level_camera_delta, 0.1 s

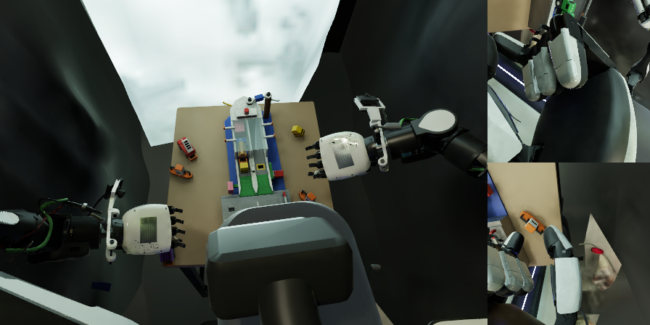R 212 639 353, 1 97 -25, 100 1 9, 28, tips 43 100 66, 46 46 72, 22 75 5, 35 74 -9, 46 75 -28. L -176 686 203, 12 94 -31, 99 -9 13, 0, tips 40 -86 67, 38 -59 69, 22 -73 14, 35 -74 -2, 50 -73 -16. Camera 765, 1 86 51, 100 -1 0

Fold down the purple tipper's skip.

R500500500500500500503t500500500i500501500 L505507486498501500500t500499500i500500500
